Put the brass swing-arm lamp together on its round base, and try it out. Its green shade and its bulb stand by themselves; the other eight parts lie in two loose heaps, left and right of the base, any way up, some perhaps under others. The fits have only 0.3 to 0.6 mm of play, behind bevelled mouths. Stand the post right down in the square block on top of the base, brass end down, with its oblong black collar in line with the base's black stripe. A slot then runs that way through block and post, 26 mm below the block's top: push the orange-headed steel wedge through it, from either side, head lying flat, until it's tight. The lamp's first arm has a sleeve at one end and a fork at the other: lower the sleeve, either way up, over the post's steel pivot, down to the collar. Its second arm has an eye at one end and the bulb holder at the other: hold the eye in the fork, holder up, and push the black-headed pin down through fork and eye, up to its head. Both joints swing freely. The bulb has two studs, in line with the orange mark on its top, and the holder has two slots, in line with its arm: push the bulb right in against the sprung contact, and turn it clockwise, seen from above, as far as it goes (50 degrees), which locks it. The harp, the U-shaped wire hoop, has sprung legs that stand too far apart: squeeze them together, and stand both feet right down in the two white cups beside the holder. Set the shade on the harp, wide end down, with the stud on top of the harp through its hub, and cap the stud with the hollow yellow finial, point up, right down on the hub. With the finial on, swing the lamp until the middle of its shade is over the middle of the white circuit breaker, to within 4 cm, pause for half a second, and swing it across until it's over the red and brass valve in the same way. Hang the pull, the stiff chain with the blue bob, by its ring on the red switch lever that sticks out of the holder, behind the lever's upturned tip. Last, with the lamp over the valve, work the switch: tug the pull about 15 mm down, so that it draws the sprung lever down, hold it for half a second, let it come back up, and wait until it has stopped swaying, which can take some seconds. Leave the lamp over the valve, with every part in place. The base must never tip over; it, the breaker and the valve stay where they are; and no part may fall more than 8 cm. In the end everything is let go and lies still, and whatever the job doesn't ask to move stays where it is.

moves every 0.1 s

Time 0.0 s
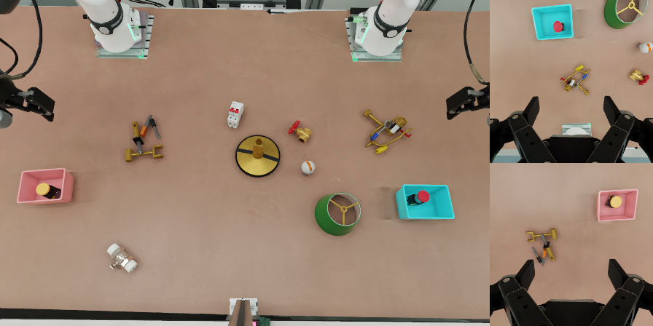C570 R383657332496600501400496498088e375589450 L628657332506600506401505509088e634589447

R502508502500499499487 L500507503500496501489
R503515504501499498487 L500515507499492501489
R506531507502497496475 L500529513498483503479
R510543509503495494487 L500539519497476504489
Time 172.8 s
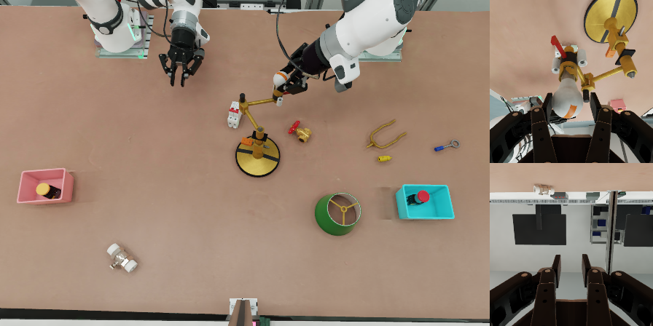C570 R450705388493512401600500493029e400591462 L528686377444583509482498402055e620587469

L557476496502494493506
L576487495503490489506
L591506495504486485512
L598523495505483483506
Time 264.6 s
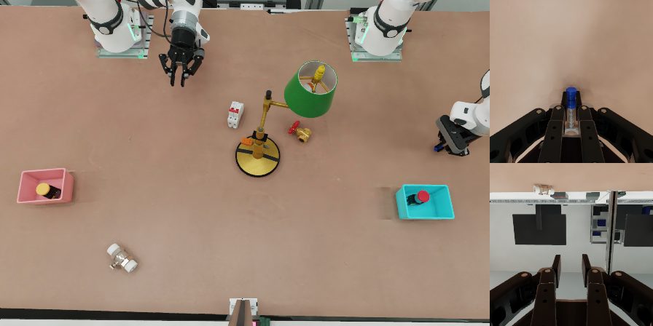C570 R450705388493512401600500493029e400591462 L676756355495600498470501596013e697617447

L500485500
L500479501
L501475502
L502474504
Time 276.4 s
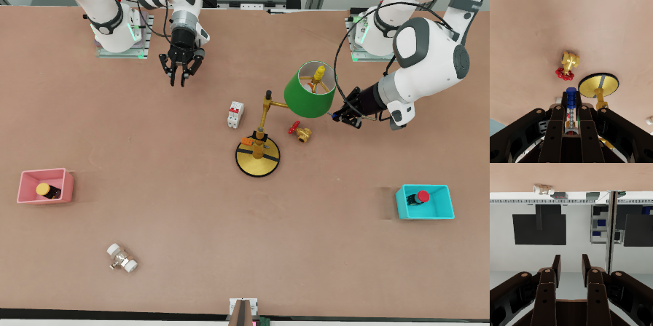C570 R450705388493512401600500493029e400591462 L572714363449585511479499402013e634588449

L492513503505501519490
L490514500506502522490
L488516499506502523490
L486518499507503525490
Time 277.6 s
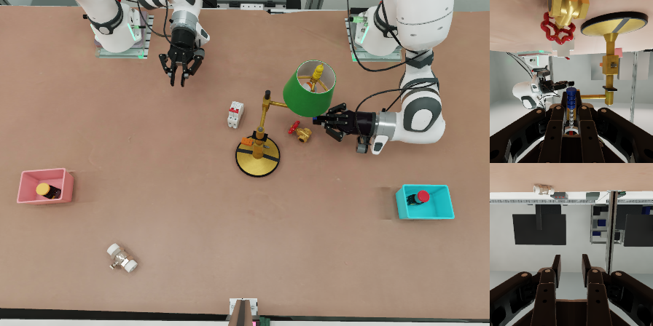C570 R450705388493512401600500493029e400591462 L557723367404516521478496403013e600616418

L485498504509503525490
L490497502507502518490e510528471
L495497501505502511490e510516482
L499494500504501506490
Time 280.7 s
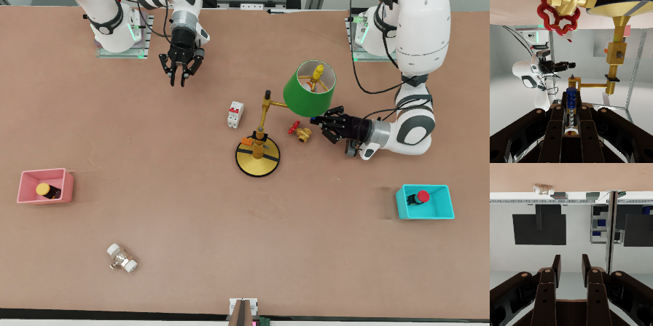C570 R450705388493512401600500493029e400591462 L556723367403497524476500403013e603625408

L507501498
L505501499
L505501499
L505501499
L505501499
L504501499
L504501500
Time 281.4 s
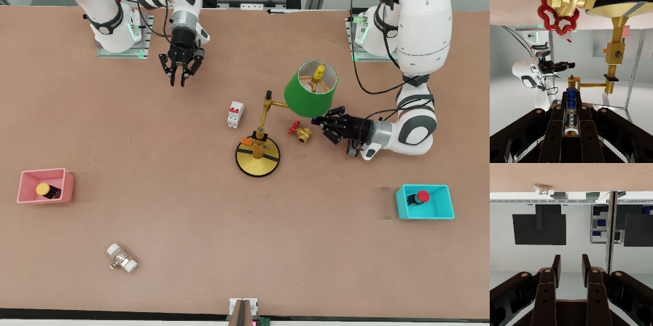C570 R450705388493512401600500493029e400591462 L557722366403497523477500403013e603625408

L503501500
L501502500
L500502501
L499502501
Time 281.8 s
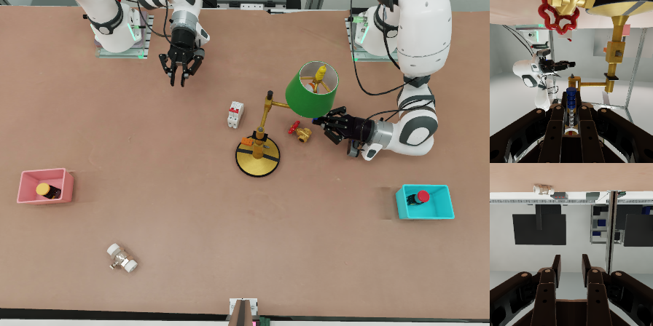C570 R450705388493512401600500493029e400591462 L558722366403496524476499403013e603625407

L499502500
hold
hold
hold
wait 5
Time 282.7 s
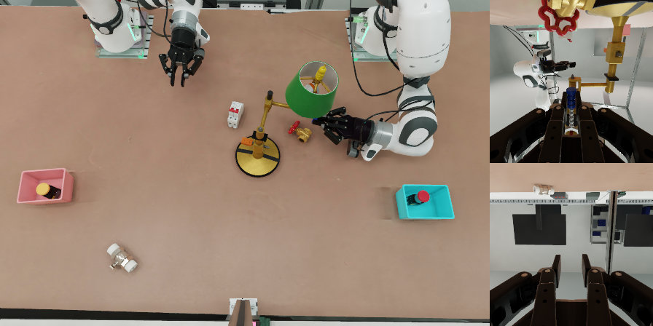C570 R450705388493512401600500493029e400591462 L558723366403496524476499403013e603626407

L499500500500500500514
L499500500500500500514
L499500500500500500514
L499500500500500500506
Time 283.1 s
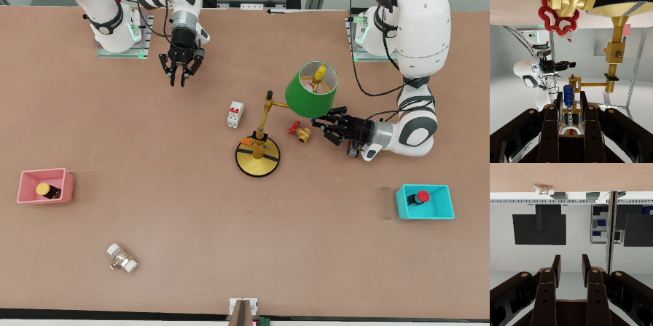C570 R450705388493512401600500493029e400591462 L558723366403496524476499403027e603626407

hold
hold
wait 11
L499500500500500500472
L499500500500500500472
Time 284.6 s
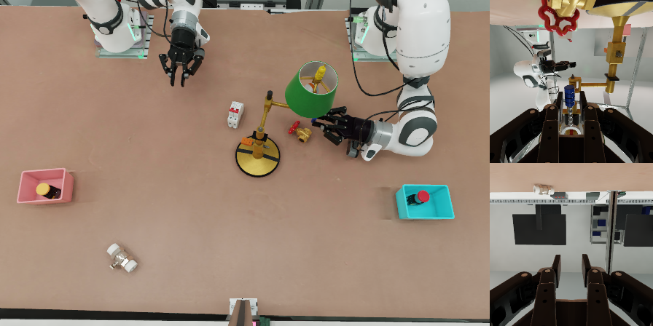C570 R450705388493512401600500493029e400591462 L558723367403496524476499403020e603626407

L499500500500500500473
L500500500500500500486
L500500499500500500486
L500500499500500500486
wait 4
L500503500
L500506500
L500509500
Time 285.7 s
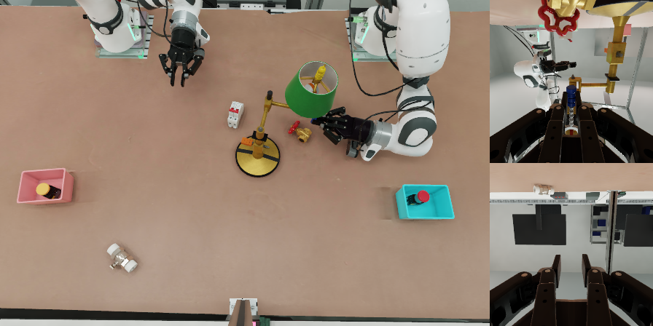C570 R450705388493512401600500493029e400591462 L557723367403496525475499403013e603626407

L500512499
L501514499
L501515499
L501515498
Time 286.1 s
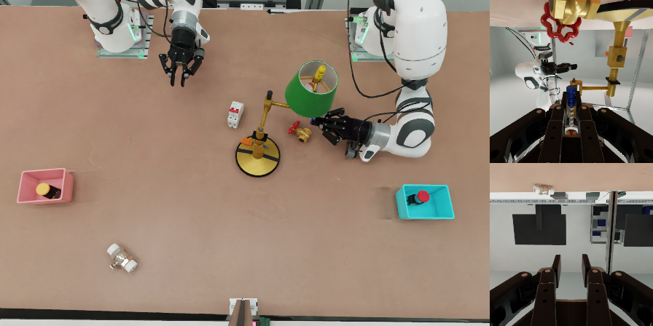C570 R450705388493512401600500493029e400591462 L557725367403497525475499403013e602628406

L501515498
L502512497
L502510496
L502509496
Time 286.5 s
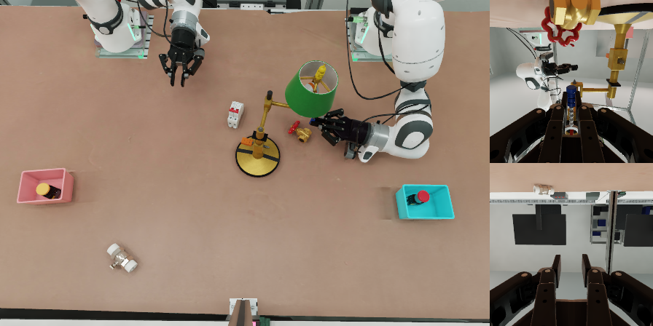C570 R450705388493512401600500493029e400591462 L557726367404496526474499403013e602629406

L502509497
L502509497
L502509497
L502509497
L502509497
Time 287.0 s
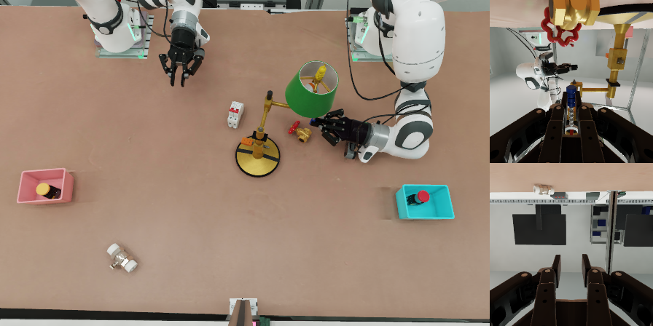C570 R450705388493512401600500493029e400591462 L557726367404496526474499403013e602629405

L502509497
L502509497
L502509497
L502509498
L502509498
L502509498
L502509498
L502508498
L502506497
L502503497
L502501498
L502498498
L502496498
L502493498
L502491498
L502488498
L502486498
L501484498
L501486499
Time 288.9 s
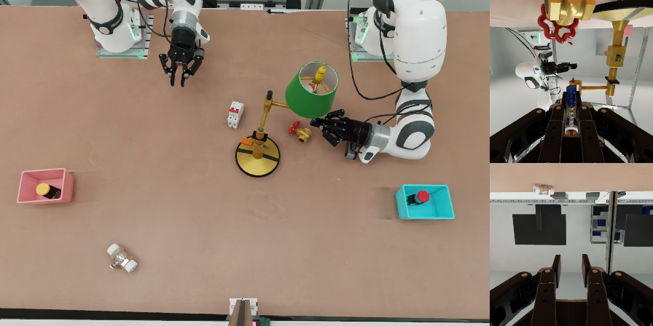C570 R450705388493512401600500493029e400591462 L557725366403496526474498403013e603629406

L501488501
L501490502
L501491503
L501492503
L501493503
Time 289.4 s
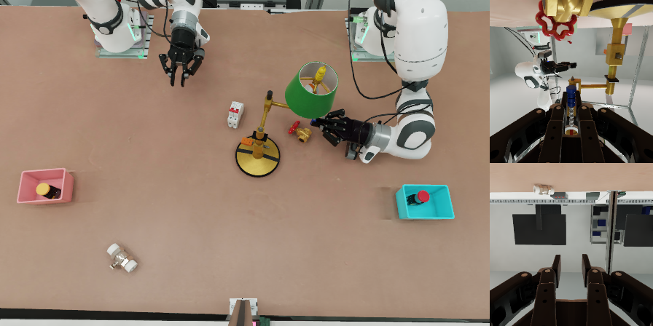C570 R450705388493512401600500493029e400591462 L557724366403495525475497403013e603628406

L501494502502498499518
L501495502502499499518
L501497501501499499518
L500497501501499499509
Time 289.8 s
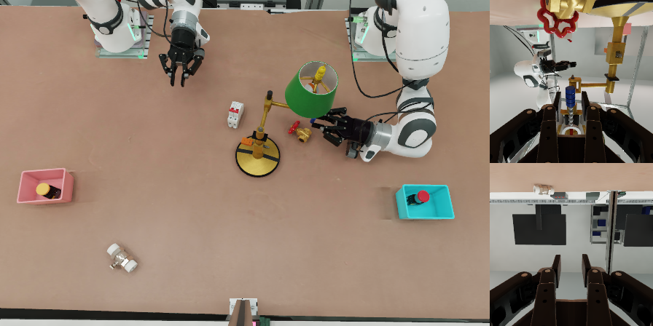C570 R450705388493512401600500493029e400591462 L558723366403495525475498403031e603627406

L500497500
L499497500
L499496500
L499497500
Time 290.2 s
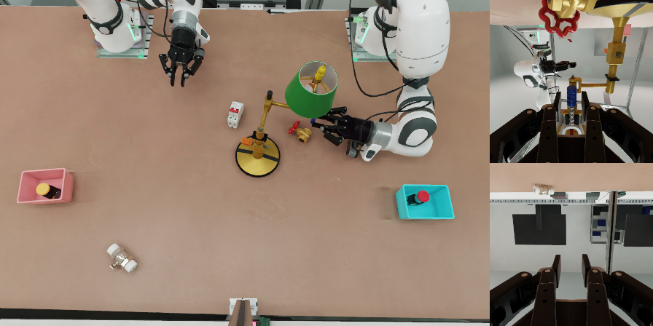C570 R450705388493512401600500493029e400591462 L558723367403496524476499403031e603626407

L499498499
hold
hold
L508501497
L516502495
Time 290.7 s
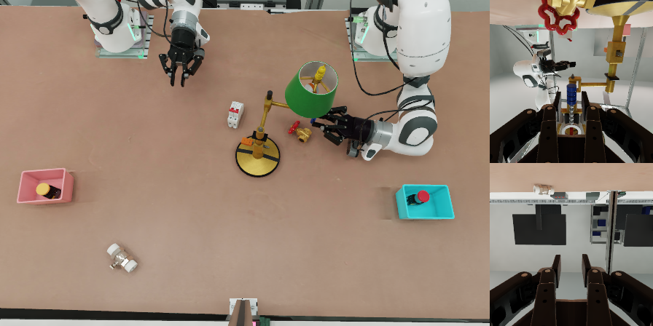C570 R450705388493512401600500493029e400591462 L558722366403496524476499403031e604626407

L532502492
L546503490
L555496490
L559490490501503502500e533507482
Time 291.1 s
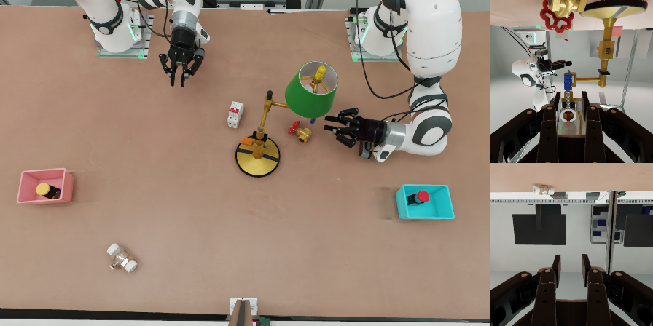C570 R450705388493512401600500493029e400591462 L569721363402497520480500402031e607625406

L552485492500504502500e531503486
L543481493500505502500
L532480496500505502500
L525481498500505501500
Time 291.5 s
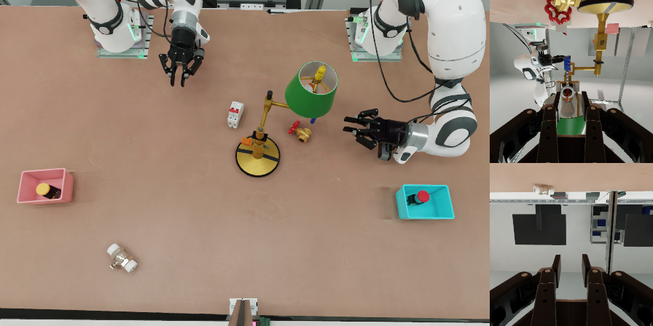C570 R450705388493512401600500493029e400591462 L581717360402497520480499402031e614625403

L516486501500505501500
L510491503500505501500
L507495504500505501500
L506498504501505501500
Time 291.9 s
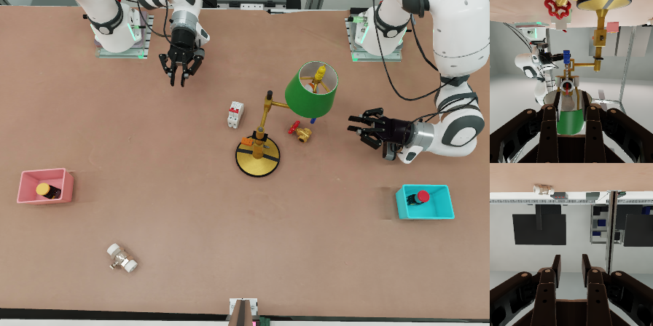C570 R450705388493512401600500493029e400591462 L583714359402497521479499402031e615623404

L506498504501505501500
L506499502501504501500
L504500500
L502502500
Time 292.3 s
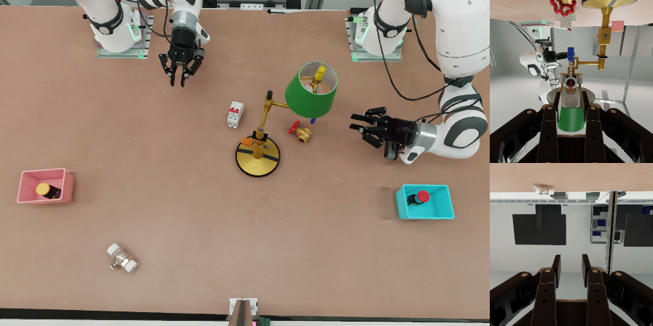C570 R450705388493512401600500493029e400591462 L584713360403497524476499403031e616623403

L500503500
L499504501
L499504501
L499503500
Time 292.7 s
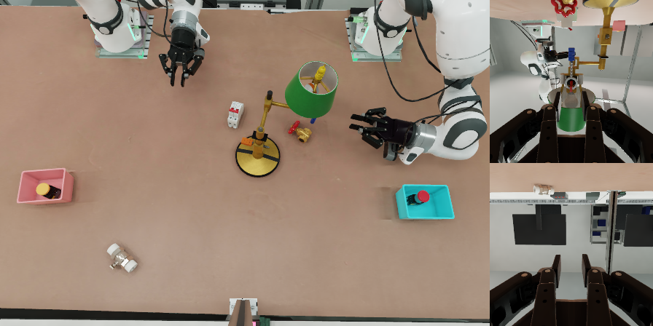C570 R450705388493512401600500493029e400591462 L584713360403496525475500403031e616624403

hold
hold
hold
hold
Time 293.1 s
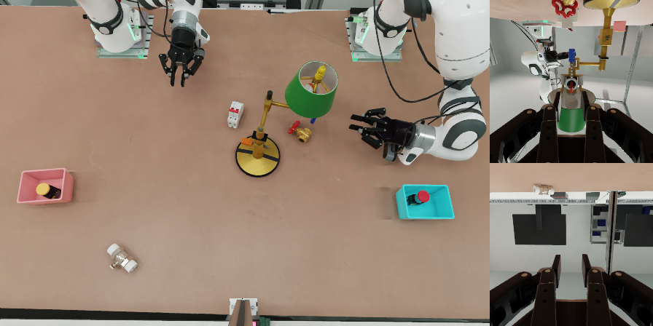C570 R450705388493512401600500493029e400591462 L584714360403496525475500403031e616625402

hold
hold
hold
hold
